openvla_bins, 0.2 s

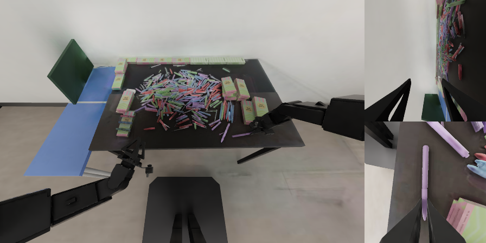R 398 63 664, -33 53 78, -20 -85 49, 10. L -184 90 510, 35 -85 40, 0 43 90, 63. Base. Camera 626, 0 -50 -87

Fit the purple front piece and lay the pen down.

124 132 130 127 128 128 9 128 128 128 128 128 128 164 128 128 128
